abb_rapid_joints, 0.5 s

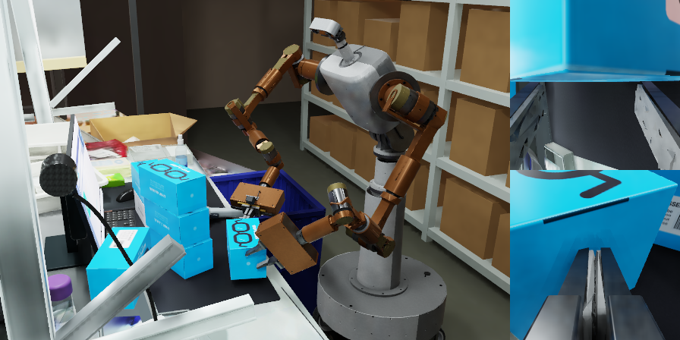R joints 5 103 14 -58 -6 43 68, 513 293 572, 65 66 -37, 72 -70 2, 0. L joints 25 79 -129 -100 -41 99 121, 555 513 574, 61 -55 -57, -59 17 -79, 40. Camera 979 1677 1279, -32 -88 -34, -94 34 0
T_ROB_R: MoveAbsJ [4.6,103.0,13.7,-58.0,-6.5,42.7,68.2], vmax, fine, tool0;
T_ROB_R: g_MoveTo 0.0;
T_ROB_L: MoveAbsJ [24.8,79.4,-129.3,-99.7,-41.0,98.9,121.2], vmax, fine, tool0;
T_ROB_L: g_MoveTo 40.3;

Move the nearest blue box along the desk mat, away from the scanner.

T_ROB_R: MoveAbsJ [5.2,105.5,16.4,-49.9,-6.2,33.7,65.2], vmax, fine, tool0;
T_ROB_R: g_MoveTo 0.4;
T_ROB_L: MoveAbsJ [25.5,78.5,-131.3,-100.0,-40.4,98.1,120.3], vmax, fine, tool0;
T_ROB_L: g_MoveTo 40.1;
